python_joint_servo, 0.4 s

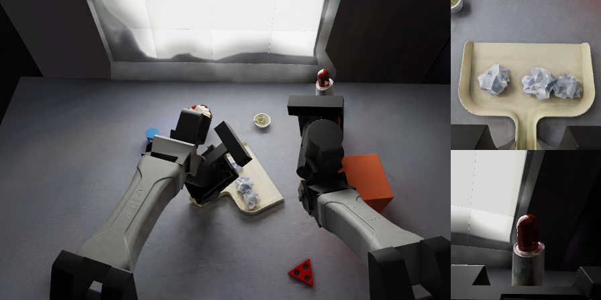R joints 10 136 93 43 26 -14, 656 -215 142, 96 -26 0, -26 -94 25, 31. L joints -19 150 135 -53 21 40, 520 35 17, 23 -45 -86, -89 -45 0, 22. Camera 154 7 771, 54 -1 -84, -3 -100 0
right.servo_j([0.183, 2.372, 1.617, 0.755, 0.448, -0.251])
right.gripper.move(0.031)
left.servo_j([-0.335, 2.610, 2.353, -0.918, 0.361, 0.697])
left.gripper.move(0.022)

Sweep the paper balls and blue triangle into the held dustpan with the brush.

right.servo_j([0.184, 2.376, 1.614, 0.758, 0.453, -0.258])
right.gripper.move(0.000)
left.servo_j([-0.333, 2.602, 2.330, -0.886, 0.371, 0.700])
left.gripper.move(0.000)
